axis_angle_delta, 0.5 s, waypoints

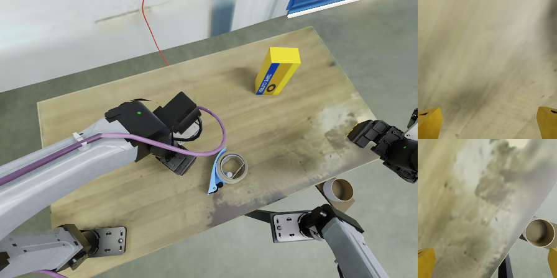R 185 -431 176, 39 -21 -90, -64 -76 -10, 92. L 220 65 84, 6 -8 -100, -67 -74 2, 75. Camera 88 -6 610, 31 -5 -95, -7 -100 3

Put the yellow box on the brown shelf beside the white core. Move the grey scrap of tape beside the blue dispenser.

right position: 17.3 10.0 4.0; rotation: -0.32 -0.55 0.78 28.0; gripper: 9.3
left position: 7.4 8.7 -0.7; rotation: 0.13 -0.27 -0.95 20.7; gripper: 7.6
